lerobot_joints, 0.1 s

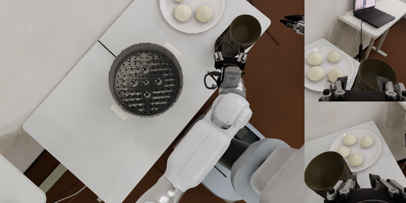R joints 5 -33 -56 133 115 -18 15, 368 -425 326, 72 4 -70, -16 -96 -22, 27. L joints -23 -65 60 -113 -113 23 -33, 450 -207 358, 36 -73 -58, -79 -57 24, 59. Camera 482 159 1201, 4 -5 -100, -73 -68 0
{"right_j1.pos": 4.7, "right_j2.pos": -33.3, "right_j3.pos": -55.6, "right_j4.pos": 132.6, "right_j5.pos": 115.3, "right_j6.pos": -18.2, "right_j7.pos": 14.9, "right_grip.pos": 30, "left_j1.pos": -23.0, "left_j2.pos": -64.9, "left_j3.pos": 60.3, "left_j4.pos": -112.7, "left_j5.pos": -112.8, "left_j6.pos": 23.3, "left_j7.pos": -33.4, "left_grip.pos": 65}

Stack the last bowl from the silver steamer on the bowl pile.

{"done": true}
